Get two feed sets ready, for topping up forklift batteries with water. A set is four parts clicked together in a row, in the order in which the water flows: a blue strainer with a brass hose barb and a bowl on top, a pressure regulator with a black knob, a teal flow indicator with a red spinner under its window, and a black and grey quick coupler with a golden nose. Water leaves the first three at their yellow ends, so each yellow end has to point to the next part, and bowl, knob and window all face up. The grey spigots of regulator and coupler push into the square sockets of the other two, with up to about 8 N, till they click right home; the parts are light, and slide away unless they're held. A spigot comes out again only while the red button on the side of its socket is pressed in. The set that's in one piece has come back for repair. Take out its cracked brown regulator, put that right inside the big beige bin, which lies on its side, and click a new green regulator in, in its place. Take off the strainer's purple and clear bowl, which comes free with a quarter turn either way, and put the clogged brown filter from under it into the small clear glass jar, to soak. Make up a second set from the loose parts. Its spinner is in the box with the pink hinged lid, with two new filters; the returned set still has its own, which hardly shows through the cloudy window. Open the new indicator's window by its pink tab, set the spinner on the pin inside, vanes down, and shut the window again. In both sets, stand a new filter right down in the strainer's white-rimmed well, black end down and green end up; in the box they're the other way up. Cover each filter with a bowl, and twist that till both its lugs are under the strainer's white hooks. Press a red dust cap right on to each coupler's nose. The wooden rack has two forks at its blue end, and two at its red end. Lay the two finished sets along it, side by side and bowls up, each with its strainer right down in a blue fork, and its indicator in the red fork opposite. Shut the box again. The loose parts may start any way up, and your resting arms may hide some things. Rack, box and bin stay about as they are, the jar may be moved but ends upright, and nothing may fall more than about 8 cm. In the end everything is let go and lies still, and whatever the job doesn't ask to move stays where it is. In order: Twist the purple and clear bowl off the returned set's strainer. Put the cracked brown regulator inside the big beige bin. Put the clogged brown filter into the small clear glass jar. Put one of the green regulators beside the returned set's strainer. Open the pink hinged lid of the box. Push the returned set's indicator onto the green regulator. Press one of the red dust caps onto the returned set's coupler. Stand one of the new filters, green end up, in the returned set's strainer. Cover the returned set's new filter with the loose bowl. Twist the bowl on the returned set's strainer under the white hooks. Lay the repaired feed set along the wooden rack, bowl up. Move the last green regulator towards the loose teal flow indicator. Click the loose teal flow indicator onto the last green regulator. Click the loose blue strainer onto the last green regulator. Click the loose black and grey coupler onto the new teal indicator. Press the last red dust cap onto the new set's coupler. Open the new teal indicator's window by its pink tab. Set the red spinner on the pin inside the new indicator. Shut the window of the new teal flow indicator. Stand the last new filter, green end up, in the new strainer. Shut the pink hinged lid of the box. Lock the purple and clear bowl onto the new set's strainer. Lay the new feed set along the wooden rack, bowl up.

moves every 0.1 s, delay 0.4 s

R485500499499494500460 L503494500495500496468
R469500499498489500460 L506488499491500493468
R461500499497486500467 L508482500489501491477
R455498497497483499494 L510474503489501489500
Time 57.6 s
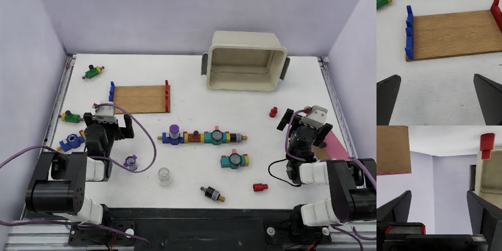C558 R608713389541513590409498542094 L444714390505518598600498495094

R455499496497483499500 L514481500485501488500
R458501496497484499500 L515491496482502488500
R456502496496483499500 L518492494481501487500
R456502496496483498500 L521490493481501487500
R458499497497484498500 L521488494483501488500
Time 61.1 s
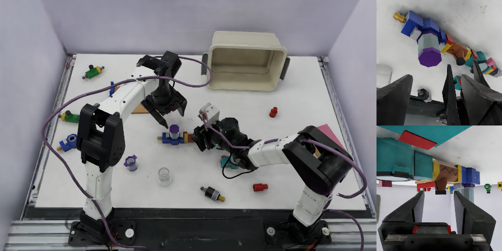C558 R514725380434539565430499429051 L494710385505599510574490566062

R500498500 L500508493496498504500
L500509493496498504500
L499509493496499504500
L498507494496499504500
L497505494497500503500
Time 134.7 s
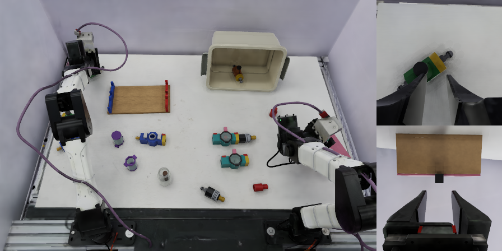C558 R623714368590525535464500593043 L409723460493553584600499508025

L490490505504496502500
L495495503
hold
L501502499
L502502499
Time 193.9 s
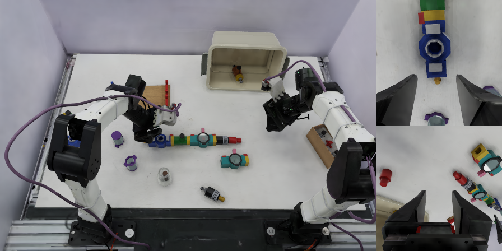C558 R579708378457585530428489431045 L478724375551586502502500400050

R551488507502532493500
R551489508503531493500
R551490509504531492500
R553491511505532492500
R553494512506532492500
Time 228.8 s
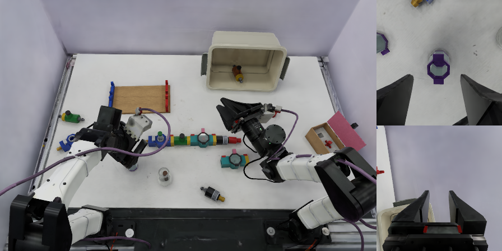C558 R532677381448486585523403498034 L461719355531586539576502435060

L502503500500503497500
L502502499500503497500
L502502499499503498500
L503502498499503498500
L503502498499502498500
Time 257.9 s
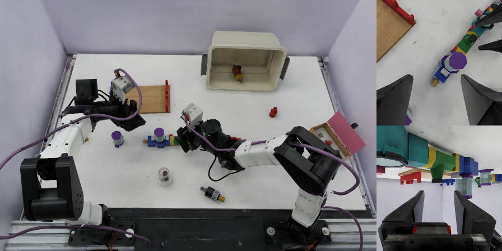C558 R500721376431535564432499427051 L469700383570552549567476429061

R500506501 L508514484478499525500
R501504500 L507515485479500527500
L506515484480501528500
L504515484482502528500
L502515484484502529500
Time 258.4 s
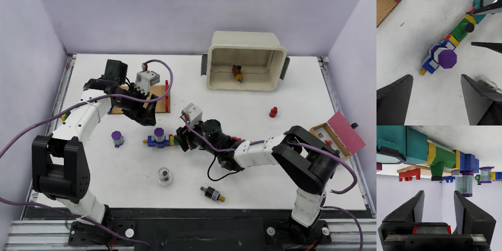C558 R499720377430533564432500426051 L477703382554578531573476436061

L500515483485503529500
L499515484486505530500
L495515485489503524500
L491514486491501518500
L488512487493499512500
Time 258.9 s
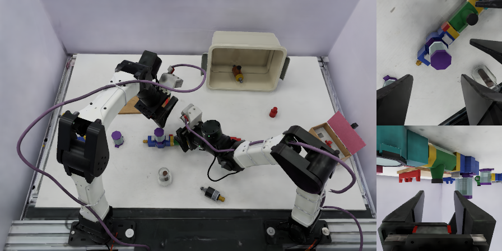C558 R499721377430533564433500426051 L484707382528595514575488435061

L491510490495499509500
L494511493496500507500
L496514492495500506500
L498513492495500506500
L498511492496500505500
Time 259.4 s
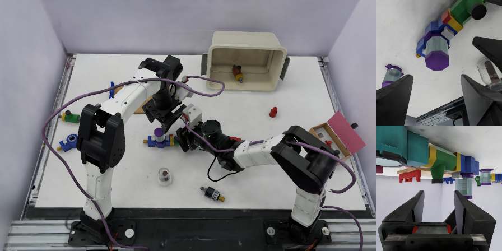C558 R499721377431533564433500426051 L485712380507600505573498432061

L498509492496500504500
L498507492496500503500
L498506492496500503500
L498506492496500503500
L498506492496500503500
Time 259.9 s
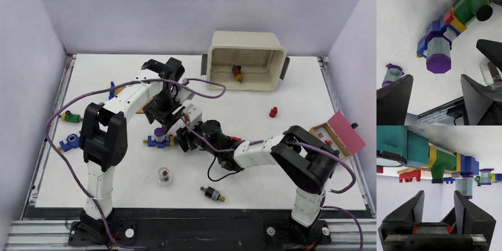C558 R499721377431533564432500426051 L485714379504600504573500432061

L497505493497500502500
L497503494498499502500
L497502496
L498500498
hold
hold
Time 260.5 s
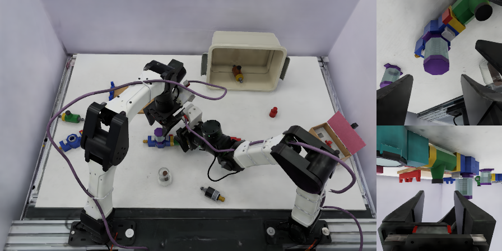C558 R499721377431533564432500426051 L485716378502600502573499431061

hold
hold
hold
R500506500 L500506501
R500511500 L500513500
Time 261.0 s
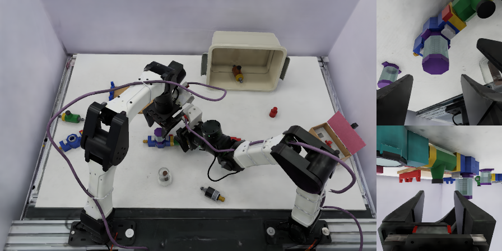C558 R499721377431533564432500426051 L484717378501600501573500432061

R499514500 L501517501
R499512501 L503513505
R498508502 L504510508503500498500
R497503502 L505509508503500498500
R497503502 L504511506
R498505502 L503512505
R498506501 L503513506
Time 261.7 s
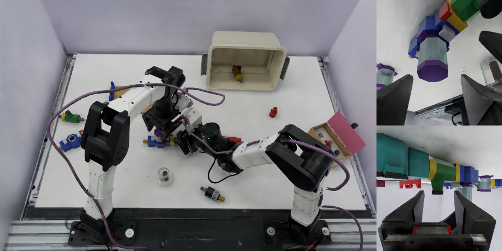C558 R500726377431536563433500426051 L483721376500600498573499432061

R498506501 L503513506
R498503501 L503510506
R498500502 L503508506
R498498501 L503507505
R498498501 L503506505
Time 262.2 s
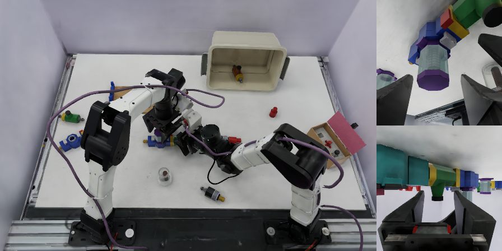C558 R499728377431535563432500426051 L483724376500600499573499432061

R498498501 L502506504
R498499501 L502505504
L502505503
L501503502
hold
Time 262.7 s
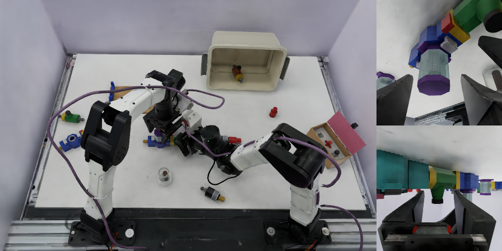C558 R499729377431535563432500426051 L484725377501600500573499432061

hold
hold
hold
hold
R500500500500500500460 L500499500500500500460
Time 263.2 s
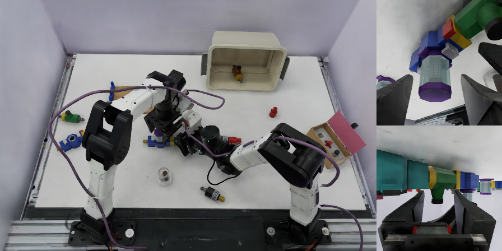C558 R499729377431534564432500426051 L484726378501600501573500432061

R500499500500500500460 L500499500500500500460
R500499500500500500460 L500499500500500500460
R499500499499500500480 L500499500500500500467
R499500499499500500480 L500499500500500500467
R500500500499500500480 L500499500500500500467
L500500500
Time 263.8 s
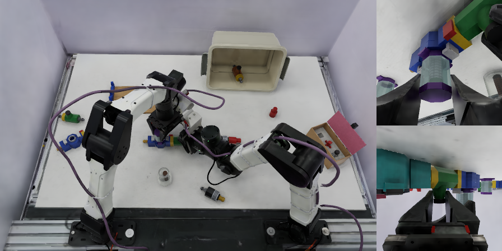C558 R499729377431533564432501427022 L484726378501600501573500432034

L500501500
L500501500500485500490
L500501500500469499490
L500501500500455499490
L501501500500448499490
L501501501500444499490
L501501501500442499490
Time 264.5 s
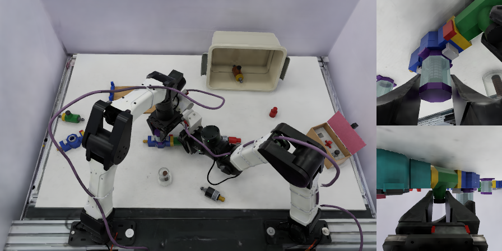C558 R499729377431533564432500427022 L484726377501600501576500436034

L501501501500441499490
L501501501500440499490
L501502501501440499490
L502502501501440499490
L502502501501440499490
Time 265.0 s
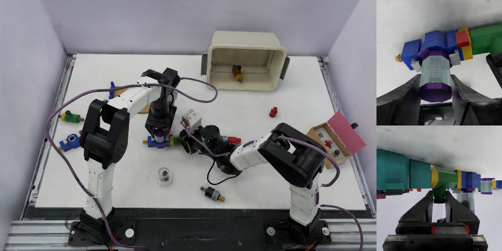C558 R499729377431534564432500427021 L483726378499600501599501488034

L502501501500440499490
L502501502500456499490
L502501502500471499490
L502501502500484499490
L502501501501490499490
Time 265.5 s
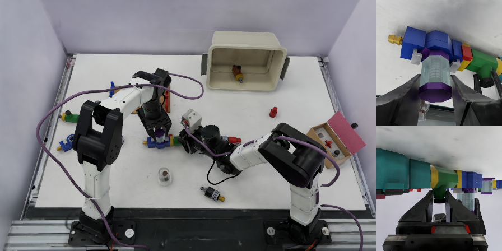C558 R499729378431534564432500427021 L481726378499600501585501553034

L502502501501493499490
L502502501501495499490
L501501502501496499490
L501501502501496499490
R500500499500500500522 L501501502501496499517
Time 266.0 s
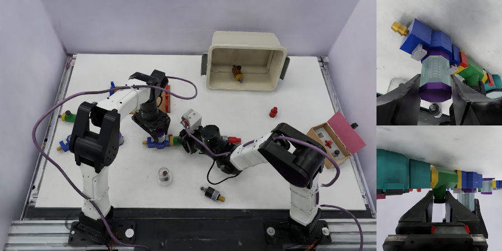C558 R499729378431534564432500427021 L481726378498600500567501574034

R500500499500500500522 L501502502501496499517
R500500500500500500520 L501501502501496499516
R500497502
R499495502
R499495502
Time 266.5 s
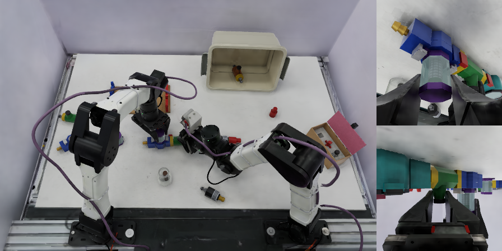C558 R499729377431534564432500426031 L481726378498600500566501575041

R499495502
R507480496 L500481499
R514465489 L500464499
R524460485501498495500 L504457501504505501500
R530463485500495488500 L508454503508509502500
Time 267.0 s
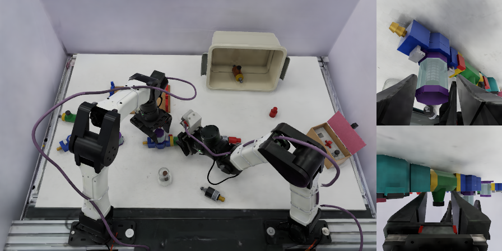C558 R499730377431536563433500426042 L481727379498600501564500577050

R536480486498493478500 L510463500512515504500
R543500486495491470500 L513470500514520505500
R545508485494490466500 L515474502517523506500
R546507484494489465500 L514477507519523507500
R549508481493486469500 L512481509519522508500
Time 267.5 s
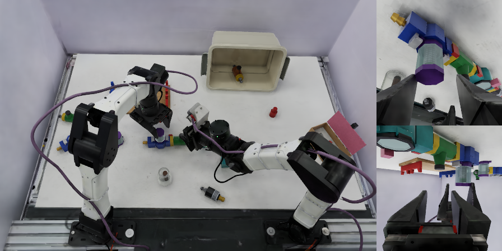C558 R504713374430532563434502425042 L482719380498600503565499576050

R551509480492484472500 L510485509519522508500
R543512482492486479500 L505490508515517507500
R541514481491484483500 L505492509515516507500
R540515480490481487500 L506491510516515506500
R540513481490480489500 L507491510516515506500
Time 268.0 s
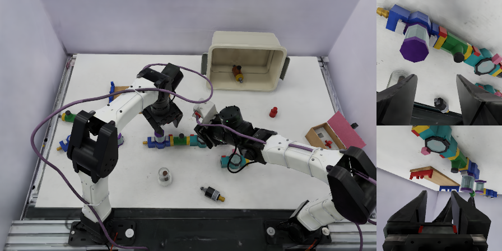C558 R520708371437553557444519419042 L490713378495598519582493557050

R543510481490479491500 L510491509517515506500
R540508477490477492500 L510491511518515506500
R537508477489477493500 L510493512518514506500
R538508475489477493500 L510493512518514506500
R538508474488476493500 L511493514519514506500
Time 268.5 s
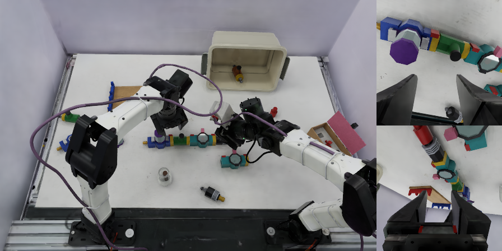C558 R540711368441569542460520410042 L494713378494594533592493539050

R537510473487476494500 L511492514519514506500
R537513471486476494500 L511493514518514506500
R533515469484477495500 L511492514518512505500
R528514468484479496500 L509492514516511504500
R522510470486482498500 L508491514515509503500
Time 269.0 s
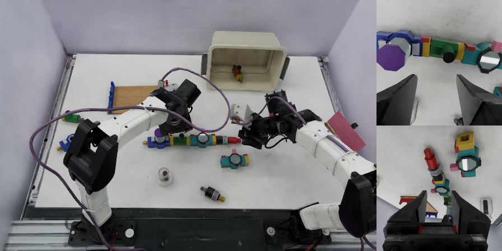C558 R555711366441576527477516404042 L497715378494589544597495524050

R514507473488485500500 L507488514513507502500
R506505477490489501500 L506491513513506501500
R499504482491492502500 L506494511512505501500
R496504484492494503500 L505497510511504501500
R496504486492496503500 L506496511510504501500
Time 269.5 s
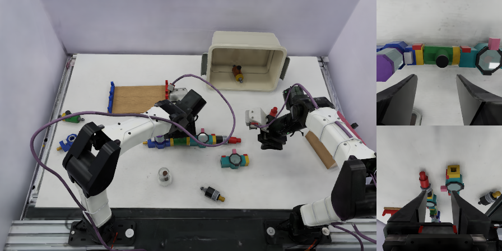C558 R569713363444582510496508400042 L500718378496584554599498511050

R496504487492497503500 L506495511510503501500
R496504487492497503500 L505496511509503501500
R496503489492498503500 L505498510509503501500
R498501492495499502500 L505497509508503501500
R499500495497500501500 L504495509508502501500
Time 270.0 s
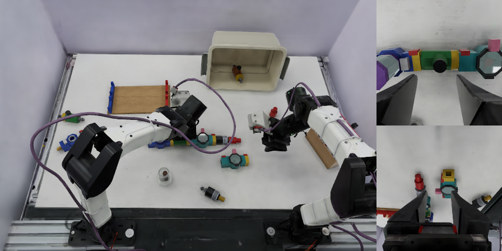C558 R571713361445583505502508400042 L501721379497581559600499506050

R500499498 L504492509507502501500
L503492509506501501500
L502492508506501501500
L502492508506501501500
L502493507505501501500
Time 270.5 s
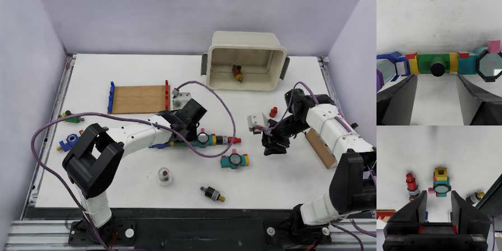C558 R570714358443582498504501400042 L502722379498579561600499504050

L502494504504501501500
L501496502
L501497501
L500498500
hold
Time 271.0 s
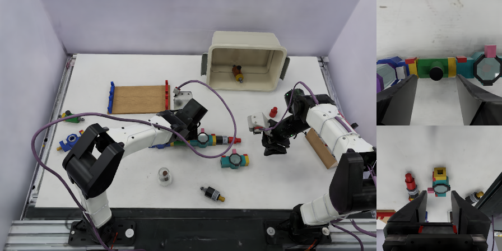C558 R570714357443582498504500400042 L503721381498576564600500503050

hold
hold
hold
hold
hold
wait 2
